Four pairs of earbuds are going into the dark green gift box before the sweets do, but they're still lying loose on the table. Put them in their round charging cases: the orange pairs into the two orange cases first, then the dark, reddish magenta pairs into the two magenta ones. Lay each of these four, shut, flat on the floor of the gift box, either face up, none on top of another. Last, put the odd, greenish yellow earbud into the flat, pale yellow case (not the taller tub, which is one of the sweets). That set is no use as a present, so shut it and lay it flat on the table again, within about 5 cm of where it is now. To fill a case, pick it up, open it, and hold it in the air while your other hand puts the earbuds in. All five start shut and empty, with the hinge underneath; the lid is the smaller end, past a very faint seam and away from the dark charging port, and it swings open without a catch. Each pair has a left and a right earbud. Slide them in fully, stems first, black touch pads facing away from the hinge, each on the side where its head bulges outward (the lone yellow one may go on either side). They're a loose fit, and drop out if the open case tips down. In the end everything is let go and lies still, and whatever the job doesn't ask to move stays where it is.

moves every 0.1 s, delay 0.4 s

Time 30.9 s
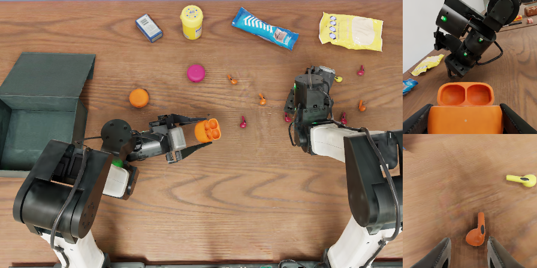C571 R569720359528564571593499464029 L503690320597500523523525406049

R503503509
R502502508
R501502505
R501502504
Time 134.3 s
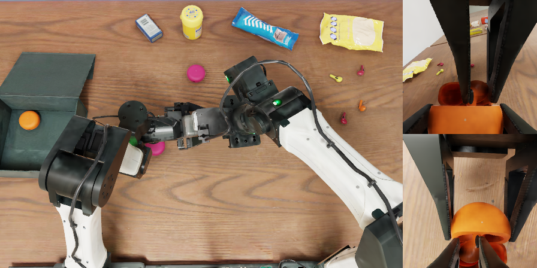C571 R510693324466591522488473595015 L511695326599499510510525404049

R500500500500500500495
hold
hold
hold
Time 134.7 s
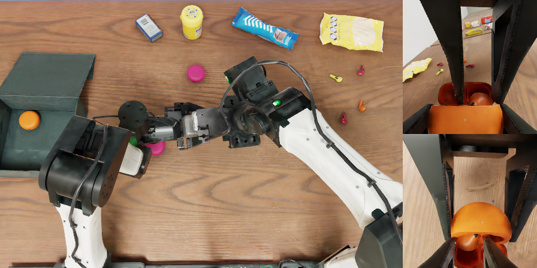C571 R510693324466591522488473595023 L511695326599499510510525404049

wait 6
R500492501502500501506
R500485502503500502506
R503482500501499508500
R506479498499498513500
R509478495497497518500
R510481493495496519500
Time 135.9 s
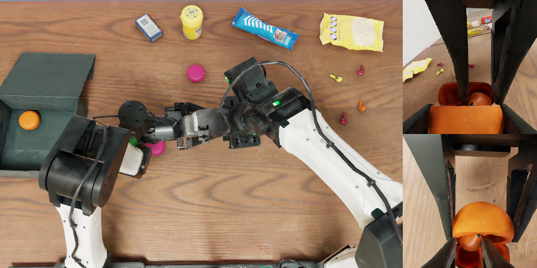C571 R510693323466591522488473596022 L511695326600499510510525404049

R519485492496498515500
R527487494497502511500
R540493497497514510500
R547499502496524511500
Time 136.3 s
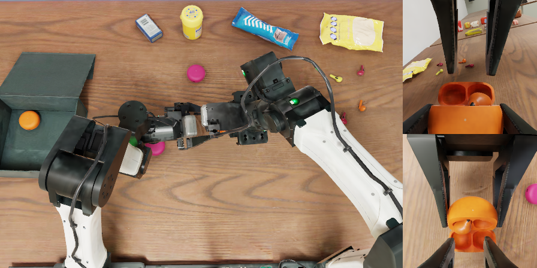C571 R512688324455587522493472596023 L511695326600499510510525404049

R551505506496532513507
R552509508495536514507
R552512508495538515500
R552513508496539515500
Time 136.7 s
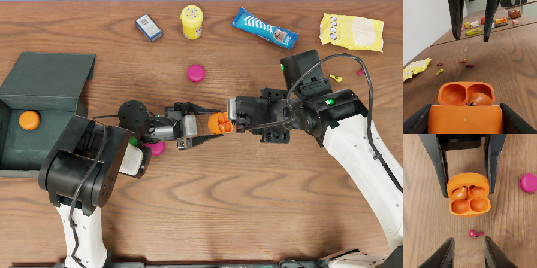C571 R523684324448581525505474596023 L511695326600499510510525404049

R552515508497539515500
R552516508497539516500
R553519509498540515500
R555521510499541515500
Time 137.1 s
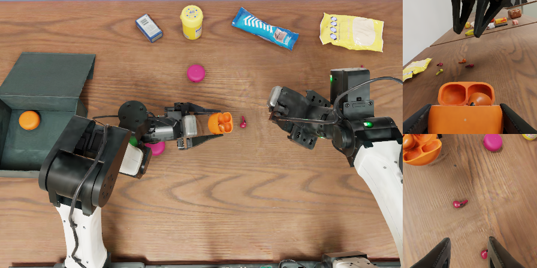C571 R541687329451575546544476586029 L511695326600499510510525404049

R556527509499542514500
R557533508498543514500
R558536508499543513500
R559538508500544513500
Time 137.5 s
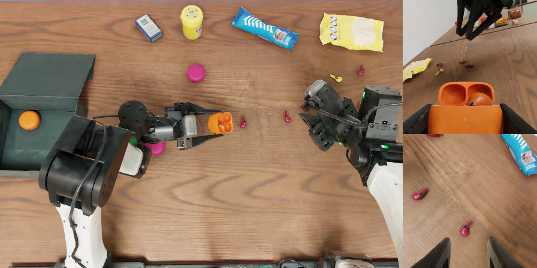C571 R558691334464566566578482561029 L511695326600499510510525404049

R560537507501545511500
R561537507502545510500
R565532517505542508500
R569528526508539506500
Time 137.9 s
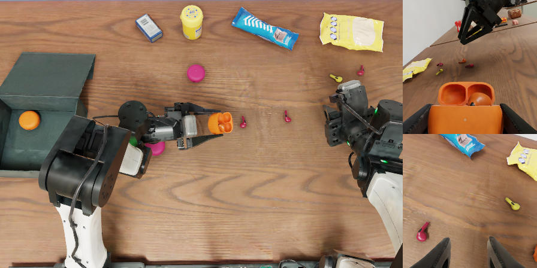C571 R574697340486557581597490523029 L511695326600499510510525404049

R554527524505528504500
R537521520503517502500
R519520503499510501500
R510523489495506501500
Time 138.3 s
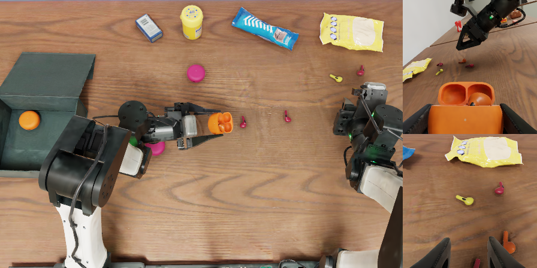C571 R591706347515549586599498484029 L511695326600499510510525404049

R507517488495505501500
R506514490496504500500
R507510493497504500500
R507510493497503500500
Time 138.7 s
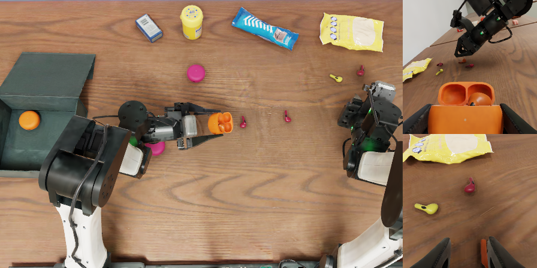C571 R599713352527548583595502468029 L511695326600499510510525404049

R507510493497503500500
R507510493497503500500
R506510493497503500500
R506510493497503500500
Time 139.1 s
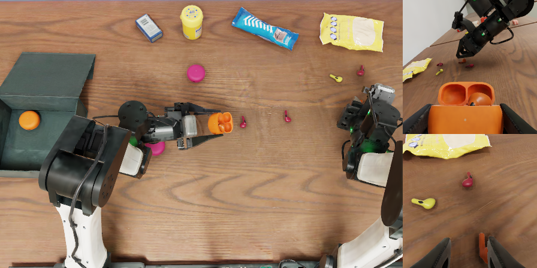C571 R599715351527549583595502467029 L511695326600499510510525404049

R506510494497503500500
R506510494497503500500
R506510494497503500500
R506510494497503500500
R506510494497503500500
R506508494497503500500
R505505496
R503503498
R501503498
R501503498
R501503498
